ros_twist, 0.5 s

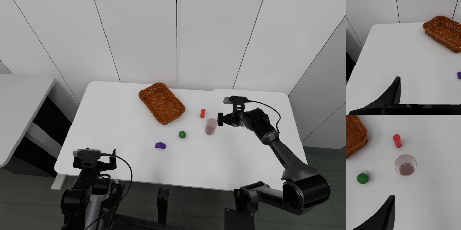R 293 -226 262, 48 10 -87, 3 -99 -9, 86. L 108 304 300, 89 1 -47, -1 -100 -5, 100. Camera -179 -1 1012, 55 3 -83, 4 -100 -2

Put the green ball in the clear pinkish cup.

right_twist: {linear: {x: 0.042, y: 0.096, z: -0.061}, angular: {x: -0.04, y: 0.14, z: 0.16}}
right_gripper: {position: 0.085}
left_twist: {linear: {x: 0.000, y: 0.000, z: 0.000}, angular: {x: 0.00, y: 0.00, z: 0.00}}
left_gripper: {position: 0.100}
